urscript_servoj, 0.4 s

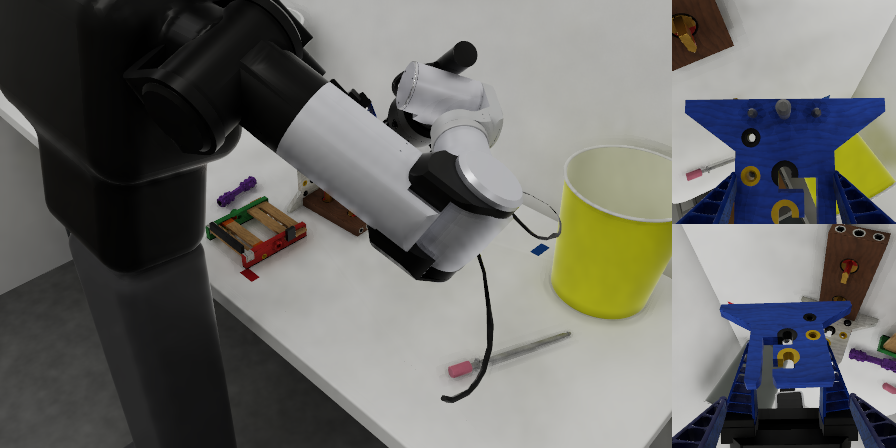R joints -30 -60 29 -116 -80 49 30, 388 -78 214, 33 64 -69, -91 1 -42, 80. L joints -33 30 -29 -103 56 61 -32, 411 -34 162, 31 -65 -70, 91 -1 42, 66. Camera -364 -746 822, 54 56 -62, 72 -70 -1
servoj([-0.5180, -1.0466, 0.5123, -2.0270, -1.3954, 0.8475, 0.5307]) # right
rq_move(58) # right
servoj([-0.5713, 0.5178, -0.5137, -1.8038, 0.9763, 1.0574, -0.5512]) # left
rq_move(93) # left

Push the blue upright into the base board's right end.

servoj([-0.5367, -0.9981, 0.5488, -2.0034, -1.3260, 0.8390, 0.5575]) # right
rq_move(57) # right
servoj([-0.5718, 0.5178, -0.5114, -1.8048, 0.9763, 1.0571, -0.5520]) # left
rq_move(128) # left
